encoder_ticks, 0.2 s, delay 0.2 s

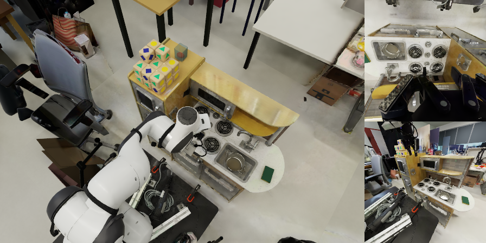R joints 5 -23 -1 -144 7 136 -8, 476 54 475, 22 12 -97, -14 99 9, 52. Camera 90 -229 1515, 35 30 -89, 65 -76 0
2105,1790,2040,411,2133,3597,1958,52

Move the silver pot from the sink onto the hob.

2144,2032,1924,440,2365,3789,1595,44
